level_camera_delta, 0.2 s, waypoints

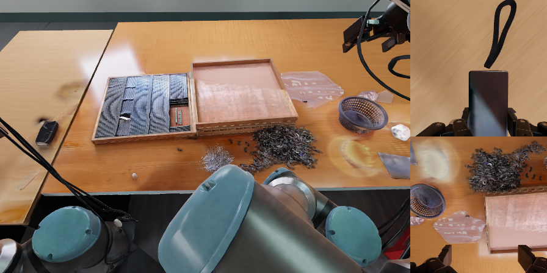R 376 304 487, 2 87 49, -100 2 1, 87. L -807 616 478, 1 100 -1, -71 1 70, 50. Camera 728, -1 80 60, 100 1 0

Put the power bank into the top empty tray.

L579453523500500500460
